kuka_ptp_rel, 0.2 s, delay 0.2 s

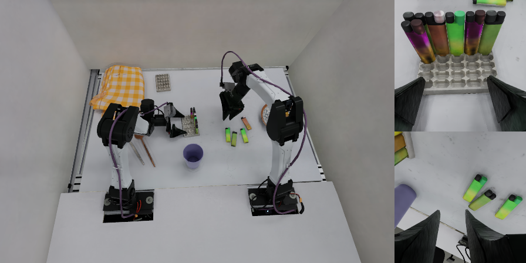R joints 17 121 107 -73 -22 2, 348 -131 105, -9 38 -92, 25 -89 -39, 33. L joints -12 122 48 45 70 28, 362 74 27, 10 -98 -17, -99 -10 0, 90. Camera -153 38 917, 47 -3 -88, -4 -100 2

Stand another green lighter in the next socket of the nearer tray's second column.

R: PTP_REL {A1 -0.07, A2 0.67, A3 -0.76, A4 -1.14, A5 4.17, A6 5.82}
R: GRIP(36.3)
L: PTP_REL {A1 0.05, A2 0.05, A3 0.38, A4 -0.97, A5 0.32, A6 0.28}
L: GRIP(89.6)
